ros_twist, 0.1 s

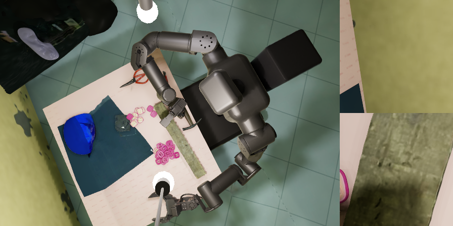R 221 -79 8, 0 0 -100, 37 -93 0, 59. L 591 328 201, 93 -27 -24, -28 -96 0, 108. Camera 340 80 1512, -6 -11 -99, -90 44 0

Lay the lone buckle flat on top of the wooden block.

right_twist: {linear: {x: 0.001, y: 0.005, z: 0.017}, angular: {x: 0.03, y: 0.00, z: 0.02}}
right_gripper: {position: 0.050}
left_twist: {linear: {x: 0.000, y: 0.000, z: 0.000}, angular: {x: 0.00, y: 0.00, z: 0.00}}
left_gripper: {position: 0.108}
